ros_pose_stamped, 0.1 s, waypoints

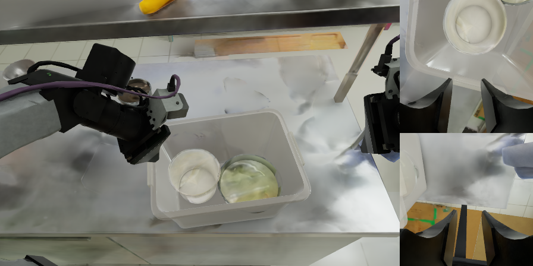R 283 -288 267, 49 7 -87, 15 -99 0, 33. L 283 156 235, 25 -45 -86, -90 -43 -3, 39. Camera 4 -3 700, 57 10 -82, 7 -99 -8
right_pose: {position: {x: 0.2828, y: -0.2878, z: 0.2668}, orientation: {x: -0.964, y: -0.074, z: -0.253, w: 0.019}}
right_gripper: {position: 0.0333}
left_pose: {position: {x: 0.2834, y: 0.1559, z: 0.2352}, orientation: {x: 0.812, y: -0.518, z: 0.234, w: 0.130}}
left_gripper: {position: 0.0387}

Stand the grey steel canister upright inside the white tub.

right_pose: {position: {x: 0.2830, y: -0.2882, z: 0.2666}, orientation: {x: -0.964, y: -0.077, z: -0.254, w: 0.018}}
right_gripper: {position: 0.0335}
left_pose: {position: {x: 0.3044, y: 0.1830, z: 0.2438}, orientation: {x: 0.813, y: -0.477, z: 0.300, w: 0.147}}
left_gripper: {position: 0.0389}
